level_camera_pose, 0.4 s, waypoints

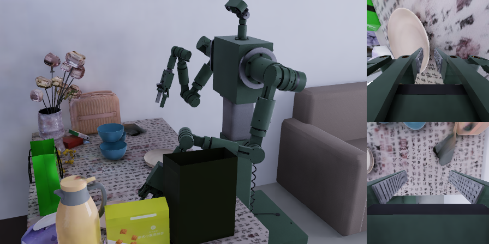R -148 703 2225, -29 95 -9, -33 -1 94, 85. L -173 864 1332, -54 84 -8, 83 55 12, 25. Base. Camera 903, 0 34 94, 100 0 0
R463676806471595491467499594085 L457716583446584492583555512025 B500500500

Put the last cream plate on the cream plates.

L455718583446584492583555512009
